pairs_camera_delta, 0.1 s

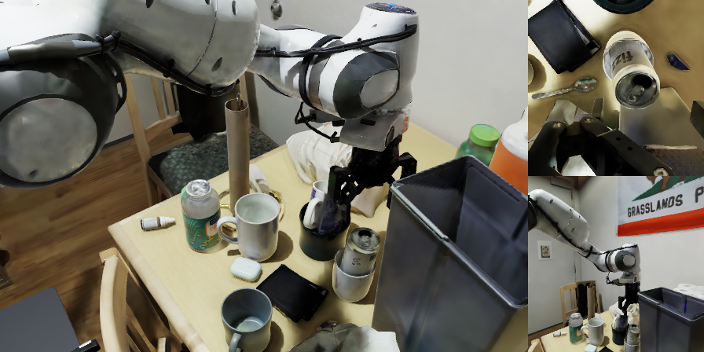R 179 64 812, 3 84 55, 96 -17 21, 78. Camera 782, 0 -76 -65

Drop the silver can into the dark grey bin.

position x=+1 y=+3 z=+2 rotation rx=+0.0 ry=+0.0 rz=+0.1
